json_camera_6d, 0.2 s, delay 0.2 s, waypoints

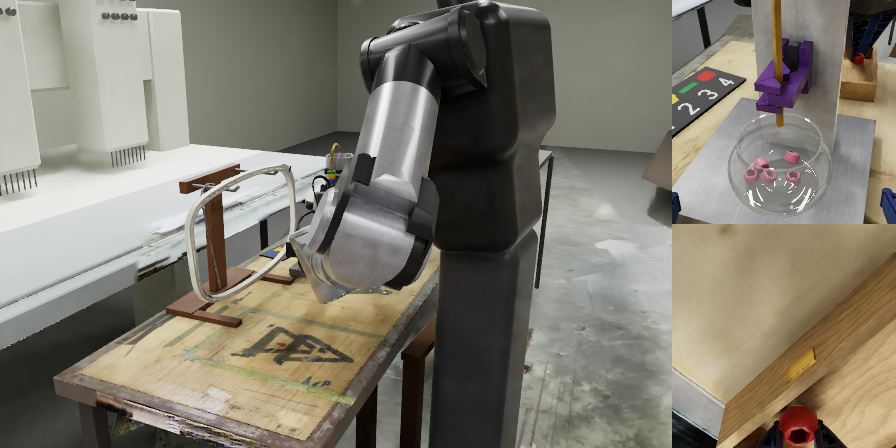R 102 26 1502, -8 89 44, -89 14 -44, 16. L -12 44 1209, 4 -9 99, 100 1 -4, 95. Camera 497, 0 -95 -30
{"right": {"position": [0.102, 0.026, 1.502], "rotation": [0.456, 0.429, -0.780, -0.886, 0.136, -0.443], "gripper": 0.016}, "left": {"position": [-0.012, 0.044, 1.209], "rotation": [0.009, -0.996, -0.093, 0.999, 0.013, -0.041], "gripper": 0.095}}

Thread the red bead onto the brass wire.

{"right": {"position": [0.092, -0.016, 1.473], "rotation": [0.466, 0.427, -0.775, -0.881, 0.140, -0.452], "gripper": 0.013}, "left": {"position": [-0.013, 0.044, 1.210], "rotation": [0.010, -0.995, -0.094, 0.999, 0.014, -0.042], "gripper": 0.096}}
